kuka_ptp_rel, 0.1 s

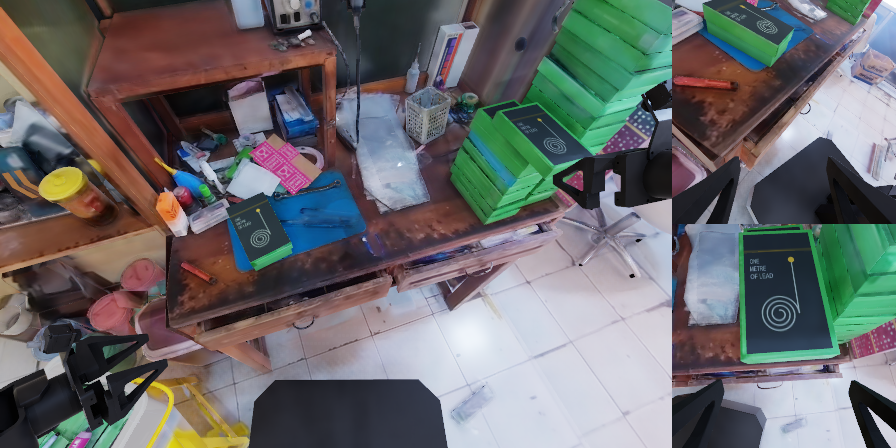R joints -15 72 33 -118 -69 -25 41, 516 -353 237, 66 14 -74, 21 -98 1, 99. L joints -39 -72 -24 102 53 -17 20, 293 320 84, 58 -64 -50, -58 -76 30, 68. Torso joints 20. Base. Camera 218 27 581, 53 1 -85, 0 -100 -1

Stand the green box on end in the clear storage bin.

R: PTP_REL {A1 0.14, A2 0.00, A3 -0.01, A4 0.00, A5 0.00, A6 0.00, A7 0.00}
R: GRIP(100.0)
L: GRIP(69.6)
